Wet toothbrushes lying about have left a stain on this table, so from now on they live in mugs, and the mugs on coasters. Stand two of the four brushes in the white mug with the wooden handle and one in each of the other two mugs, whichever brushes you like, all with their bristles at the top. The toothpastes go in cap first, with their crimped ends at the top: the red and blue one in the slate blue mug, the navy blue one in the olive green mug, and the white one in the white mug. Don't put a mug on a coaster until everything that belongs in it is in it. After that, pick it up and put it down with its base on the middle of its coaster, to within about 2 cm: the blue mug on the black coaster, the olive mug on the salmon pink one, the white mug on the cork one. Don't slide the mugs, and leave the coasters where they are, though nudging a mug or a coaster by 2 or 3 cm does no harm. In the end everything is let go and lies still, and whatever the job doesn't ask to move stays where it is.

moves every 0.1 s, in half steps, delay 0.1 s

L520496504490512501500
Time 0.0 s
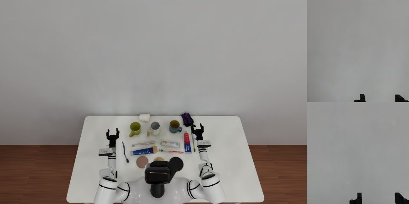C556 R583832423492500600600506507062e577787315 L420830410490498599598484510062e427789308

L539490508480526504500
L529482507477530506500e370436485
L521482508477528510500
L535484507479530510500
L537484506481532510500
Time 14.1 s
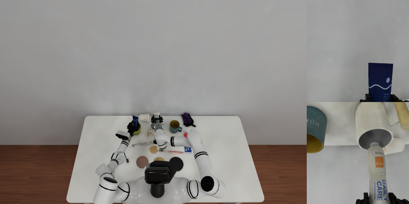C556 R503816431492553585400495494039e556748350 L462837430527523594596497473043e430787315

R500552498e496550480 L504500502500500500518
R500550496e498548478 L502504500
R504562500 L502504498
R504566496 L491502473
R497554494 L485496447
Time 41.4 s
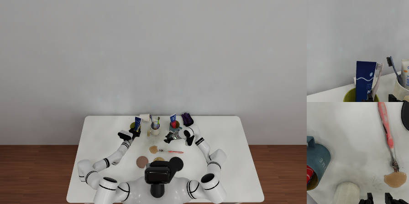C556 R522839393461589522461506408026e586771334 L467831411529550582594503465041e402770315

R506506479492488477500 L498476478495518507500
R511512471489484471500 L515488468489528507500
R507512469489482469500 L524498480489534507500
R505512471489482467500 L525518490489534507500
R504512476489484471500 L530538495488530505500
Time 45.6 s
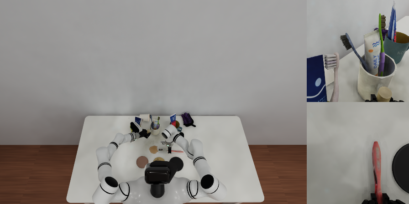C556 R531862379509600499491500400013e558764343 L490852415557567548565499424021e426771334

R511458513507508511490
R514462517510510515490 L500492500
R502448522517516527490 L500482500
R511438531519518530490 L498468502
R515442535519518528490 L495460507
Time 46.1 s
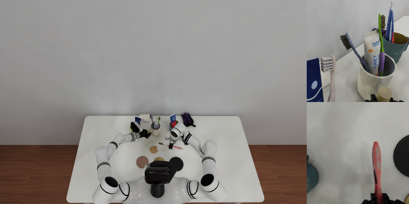C556 R531848384491599510480508402013e577764342 L491850414557567547565499424021e424769334

R512442539519520528490 L493454507
R512444539517518530490 L493450509
R512448541519518530490 L493466511
R512450541519518528490 L493484511
R510452541517518528490 L498496504
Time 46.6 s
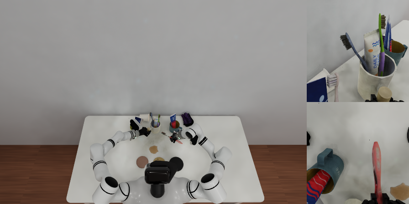C556 R532833395469590530461517409013e594766333 L490842414557567548565499424021e417762336

R510454545517520530490 L500496502
R510458545519518530490e517532450 L500496502
R508462543519518530490e507536451 L500496502
R504468540517518530490 L500498502
R504468540517518530490
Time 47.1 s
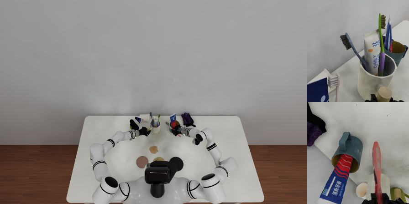C556 R534821408453573550443518420013e599772322 L490842414557567548565499424021e417762336

R506470542517518530490
R506476542517518530490
R506480538517520530490
R505486532515518529490
R504492520508512521490
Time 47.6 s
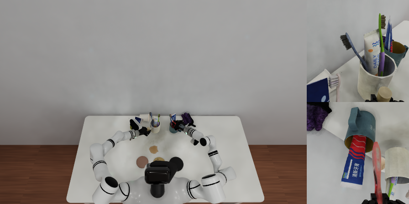C556 R535814418446549568427514433013e597780312 L490842415556567548565499424021e417762336

R504494518508512519490
R504492520510512519490e470524479
R504498516508510517490
R501498512506508516490
R503498512508510515490
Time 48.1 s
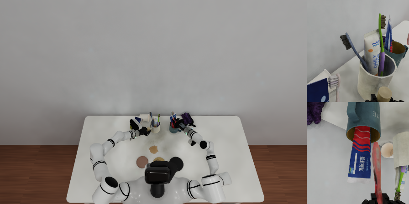C556 R535812423446535577420507440013e591785307 L490842415557567548565499424021e417762336

R505500514510512517490
R503502514508512519490
R503502512506510518490
R502500504503504510490
Re504500498
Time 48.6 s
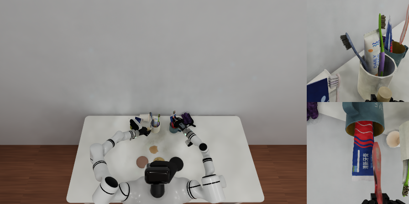C556 R536812426448522583415502447013e584789304 L490842415557567548565499424021e417762336

hold
R506500501
R506500501
hold
hold
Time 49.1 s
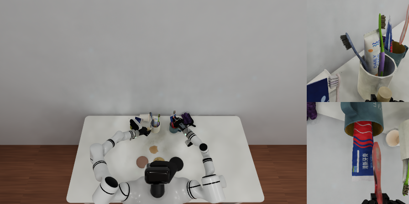C556 R536812426448522583415501447013e585789304 L490842415557567548565499424021e417762335

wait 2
L500498482500506500490
L502496464500512500490
L500498442500514500490
L497498432500516500490
L493502452500510502490
Re516494502 L492502455500510502490
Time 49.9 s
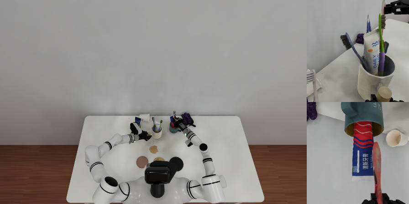C556 R536812426448522583415501447013e585789304 L492841402562567541556499417021e411761332

Re518492502 L498498440500514500490
R504498502 L499502446498512500490
R498500500 L497504446500510502490
R496500498 L498500436500514502490
L499502444498512500490
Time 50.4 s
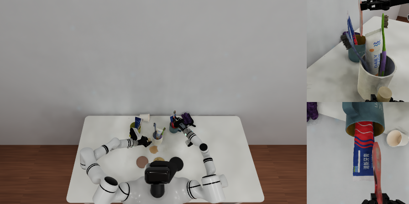C556 R536812426449522583415501447013e587788305 L493840389566567534546500411021e405760328

L495504450500510500490
L500504436500514500490
L501504444500512500490
Re512494503 L499506444500512500490
Re514494503 L500508434500514500490e485492489
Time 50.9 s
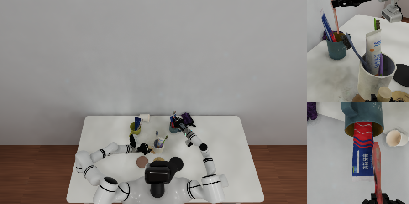C556 R536812426448522583415501447013e587788305 L493841374570566527536500407021e401760323

R502498502 L500508442498512500490e489490495
L499508450498512500490
L500512440500518502490
L503510449498514500490
R500524500500502502490 L502510462498508500490
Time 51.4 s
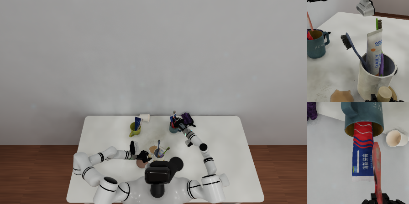C556 R536812426448522583415501447013e588787305 L494843359572567517522500403021e398759321

R502548500 L502516460500508500490
R495570494494502505490e460514502 L503520466500506500490
R491572495496500504490e463510510 L503520486
R496566498 L500522496
R494562497496500504490 L502520496
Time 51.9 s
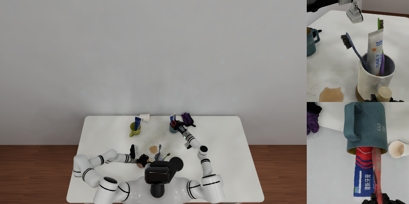C556 R538825426450521584415503448013e580790306 L494847354573567514519501402021e398762318

R487550495 L503518494
R490542497 L503514494
R492532499 L501508494498502498529
R494524499 L502504496498502498529
R496512500498500502514 L502502496498500500524
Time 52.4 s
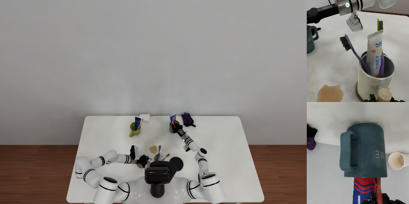C556 R537836426449522583415501448013e574789311 L494850354573567514518500402035e400765317

R498506500498500502514 L499502494500500500506
R498502500500500500511 L498502496
L496504496
R514496481e526504473 L476488500
R528490461e539510448 L456472502498498502500
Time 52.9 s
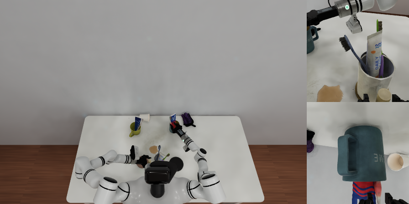C556 R536836425448521583415501447025e575789311 L494850353574566513518500402049e399765317

R552494461491500493535 L438470520498484502500
R551498465484494483535 L435474531500474502500
R544492474490492481523 L440484528498474504500
R547494483492494481506 L445488532498476502500
R539496486488492481500 L442488542500476502500
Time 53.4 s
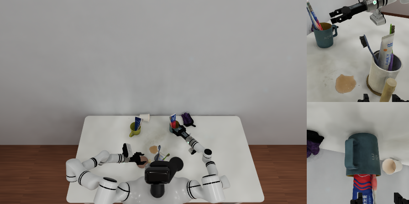C556 R543834417446532578418501443060e591786303 L481843359570567524533499406049e392758311

R539494488488490481500 L438492544498474502500
R540492494488490479500 L440492546498474502500
R534492499488490481500e564432538 L442496548498474502500
R532488503490490481500 L443496550498476504500
R527490505495496486500 L463498532500486502500
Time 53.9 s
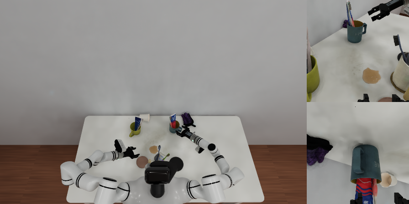C556 R550834413446550568423504436060e607773308 L466841371562569538553499415049e388754307

R521492506495494486500 L465498536500484502500
R518500502488490485500 L458502542498478502500
R525496508488488483500 L447502555500476502500
R521498506493494489500 L467500535500484502500
R515502505493494489500 L473502533498484500500e501494510
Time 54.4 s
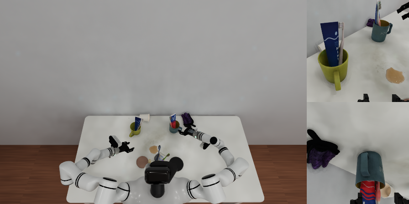C556 R554833414448561559428506430060e612762317 L456841382553570547567499426049e388753307

R512506503489492487500 L472502539498482500500
R515498509491494487500 L464504546500478502500
R513500507491494489500 L475504531500484502500
R510504503491494489500 L482506524500486502500
R507504505493496491500 L488504523500486502500
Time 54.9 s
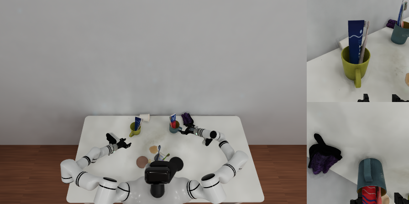C556 R557834415451571550433506426060e611756324 L449842390545571554578500437049e389752309

R506504503495496492500 L492504519500488500500
R506504503495496492500 L493502515500492500500
R506504501495496492500 L493504513498492500500
R504502504495498494500 L493504513500492500500
R506504501495498494500 L493502515500492500500
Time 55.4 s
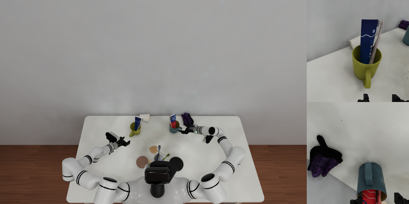C556 R557835415454576545436507423060e609753329 L446843395539572558583500444049e390752311

R506504501495498494500 L493504511500492500500
R504502502 L497500508
hold
hold
R504502500
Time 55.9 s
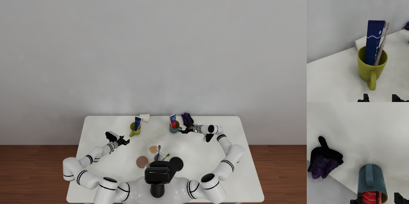C556 R558835415455578543437507422060e607752331 L445843397536572559585500448049e390753312

hold
hold
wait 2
R494524505 L512512519
R489548511 L522522538498502500500
R481556512 L535522545
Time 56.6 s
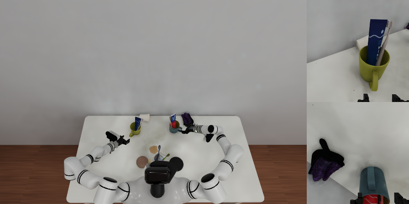C556 R558838416456579543437507422060e606753332 L446845399536572559586500448049e392754314

R477552514 L537520545
R477546514 L531524533
R477540510 L527524528
R479528510 L522520520
R481522508 L518514516
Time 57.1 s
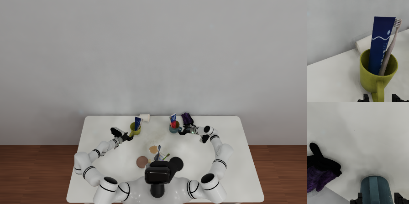C556 R555850420456579543437507422060e596761336 L452851408536572559585499448049e400760322

R486510505502500500460 L511508507500502500460
R490502501502498500460 L506502503500502500460
R498500500500498500460 L502500500500502502464
R502500500500500500470 L500500500500500502483
R496500500500500502483 L500500500500500500487
